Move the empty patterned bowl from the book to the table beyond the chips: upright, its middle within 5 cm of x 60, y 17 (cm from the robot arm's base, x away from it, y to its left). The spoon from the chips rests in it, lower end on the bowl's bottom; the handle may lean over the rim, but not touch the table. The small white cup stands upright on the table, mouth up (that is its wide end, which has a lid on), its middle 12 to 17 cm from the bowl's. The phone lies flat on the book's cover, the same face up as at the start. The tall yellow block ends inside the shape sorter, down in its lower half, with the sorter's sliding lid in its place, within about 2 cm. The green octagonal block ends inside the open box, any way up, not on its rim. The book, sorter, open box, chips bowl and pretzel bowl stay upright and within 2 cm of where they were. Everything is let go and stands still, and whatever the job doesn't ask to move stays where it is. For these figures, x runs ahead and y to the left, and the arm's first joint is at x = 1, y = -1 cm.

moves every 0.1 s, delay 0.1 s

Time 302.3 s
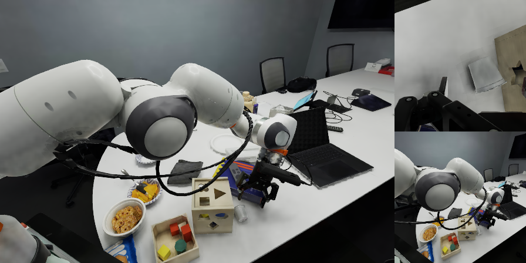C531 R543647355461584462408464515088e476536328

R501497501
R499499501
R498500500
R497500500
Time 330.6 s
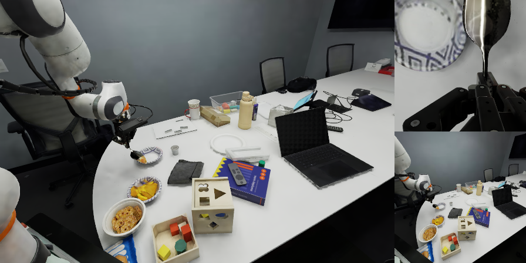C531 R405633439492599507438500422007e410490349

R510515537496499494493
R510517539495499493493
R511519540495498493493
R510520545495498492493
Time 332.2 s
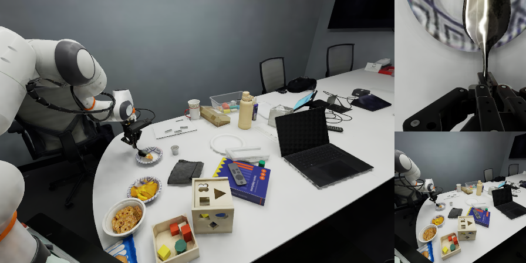C531 R403652461497600499443498418007e407517366

R515504503499501495493
R515504503499501495493
R515504503499501495493
R515504502499501495493
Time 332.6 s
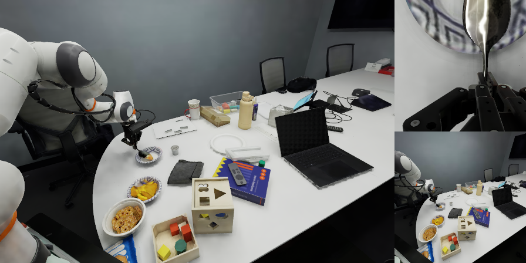C531 R403653462497600499443498418007e407518366

R515505502499501495493
R514504502499501495493
R514504502499501495493
R514503502499501495493
R514503502499501496493
R515503502499501496493
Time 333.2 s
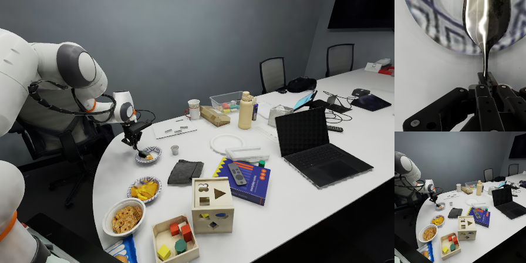C531 R403654462498600499443498418007e406519366

R513503501499501496493
R509501500
R505501499
R501500498
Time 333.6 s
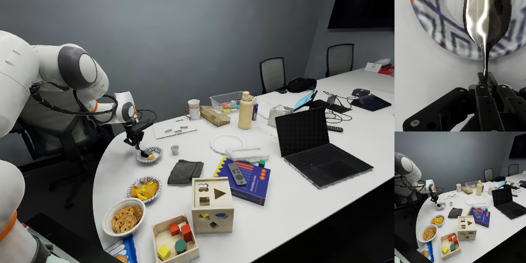C531 R406654462502600499442500419007e406520367

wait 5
R500499498500500501493
R501498498501500502493
R501498498
R501498498502500503493
R501497498502500503493
R501497498502500504493
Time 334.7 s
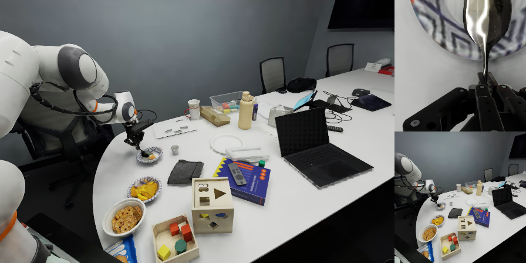C531 R407655462502600499442500419007e406520367

R500497497502500504493
R499496497503500504493
R498496497503499505493
R498496496503499505493
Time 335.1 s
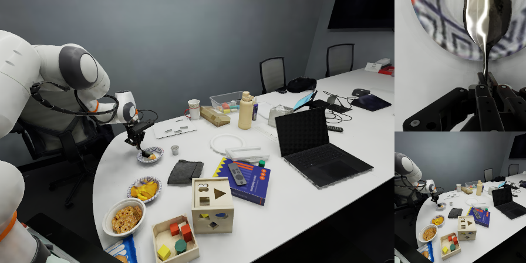C531 R408654462501600500441501419007e407520367

R497496497502499504493
R497497497502499504493
R496497497501499503493
R496497497501499503493
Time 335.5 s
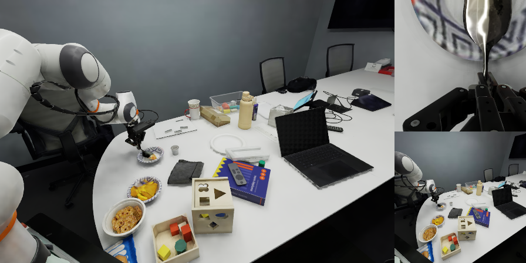C531 R408654462500600501441500419007e408519366

R496497497501499503493
R496498498
R496498498
R497498499
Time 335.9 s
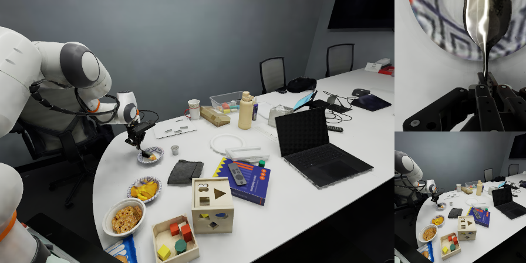C531 R408654462497600502442500419007e409518366

R498499500
R500499502
R501499502
R502499502
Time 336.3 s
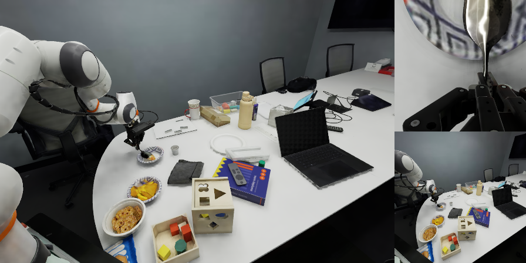C531 R407653461497600502442499419007e409518366

R502499502
R502499502
R502499502
R502500502
R501500501
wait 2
R502499501499500498493
R502498501
R503498501498500497493
R503497501497500496493
R504498501497500496493
R505499501498500496493
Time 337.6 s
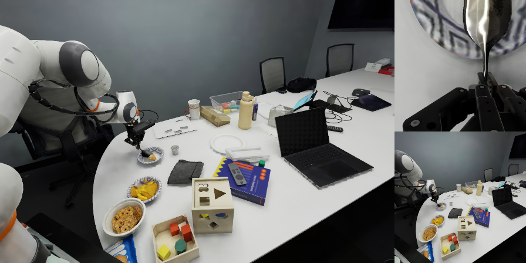C531 R407653462498600501442500419007e409518366

R505501501498500497493
R504503500498500497493
R503504500498500497493
R502505500498500497493
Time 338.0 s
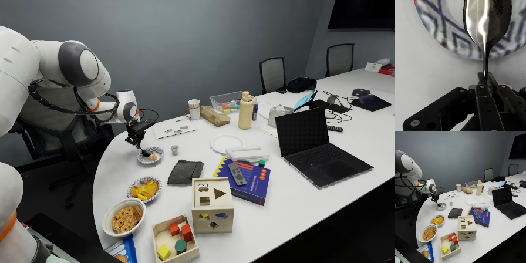C531 R408652462498600501442500419007e409518366

R502505500498500497493
R502506500498500497493
R502506500498500497493
R502506500498500497493
R502506500498500497493
R502506500498500497493
R501505501
R501504502
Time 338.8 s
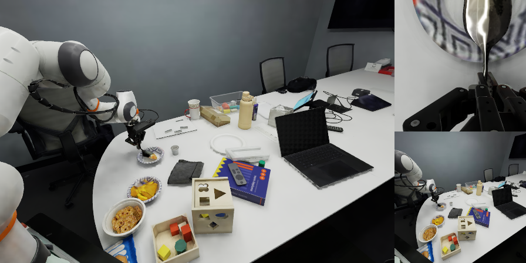C531 R408653461500600500442500418007e408518366

R501502502
R501501501
hold
hold
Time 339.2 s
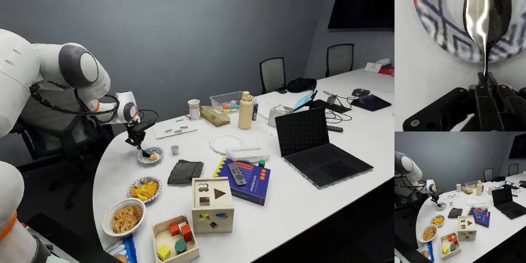C531 R409654462501600499442500419007e408519366

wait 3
R500500499
R500501499
hold
R500501499500500501525
R500501499500500501525
R500501499500500501524
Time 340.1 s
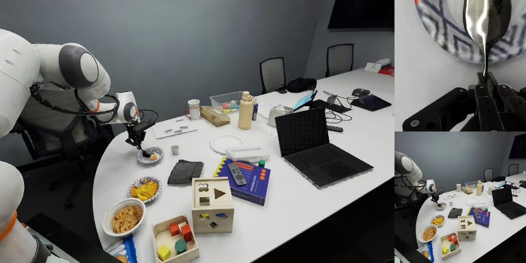C531 R409654462501600499442500419017e408520366

R500501499500500501515
R500501499500500501506
hold
hold
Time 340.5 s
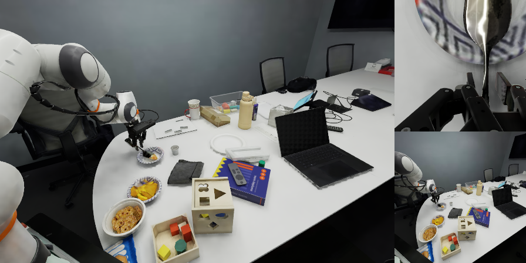C531 R409654462501600499442500419032e408520366

R498500500
R497500500
R497500500
hold
hold
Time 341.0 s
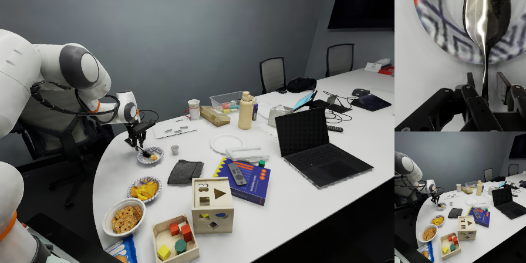C531 R409654462501600499442500419032e408519366

R500493500
R500487500
R500481500500500500508
R500475499500500500508
R500465497500500500506
R500457495
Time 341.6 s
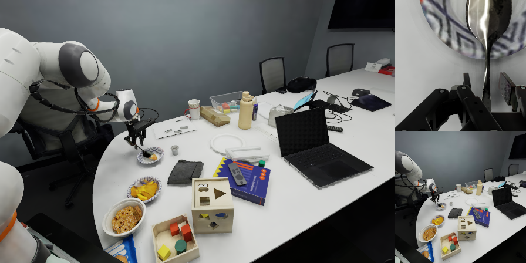C531 R409651463500600500442501419040e408518366

R500445493499500500540
R500436491498500500540
R499449490498500500540
R499467489498500500536
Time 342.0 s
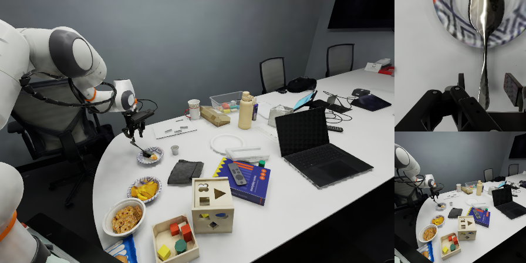C531 R409635465500600501442501419061e408510363

R499485489499500500527
R500496489499500500518
R500499491499500500510
R500498493
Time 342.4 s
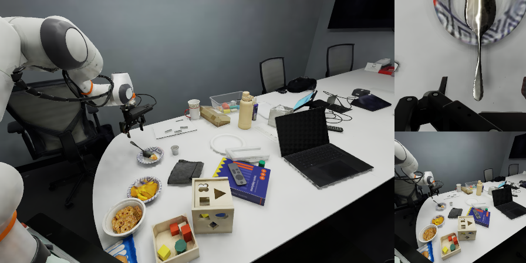C531 R409632463500600500442500419088e408506361

R500495496
R500495498
R500496500
R500498500
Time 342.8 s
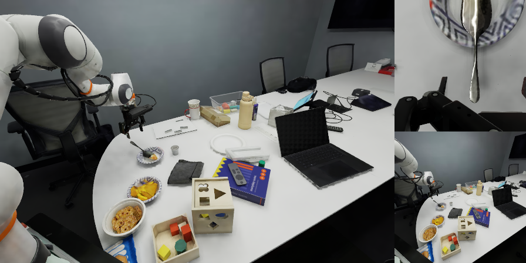C531 R409632462500600499442500419088e408505360

hold
hold
R500502502
R500501502
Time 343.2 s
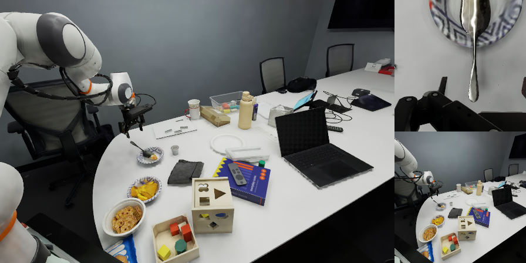C531 R409631462500600499442500419088e408504360

R500501502
R500501502
hold
hold
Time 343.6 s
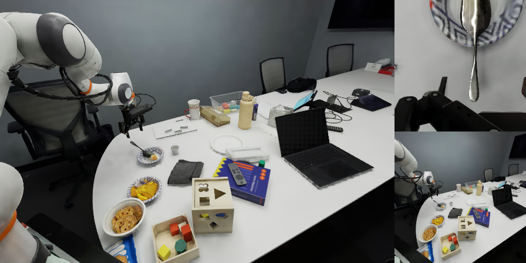C531 R409631462500600500442500419088e408504360

hold
hold
hold
hold
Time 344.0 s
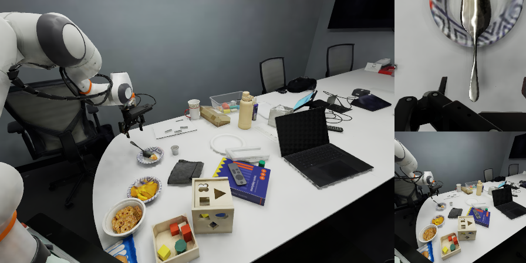C531 R409631462500600500442500419088e408504360

hold
hold
hold
hold
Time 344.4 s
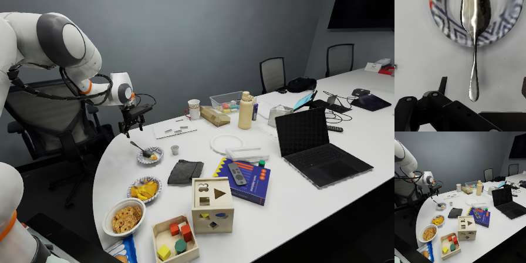C531 R409631462500600500442500419088e408504360

done
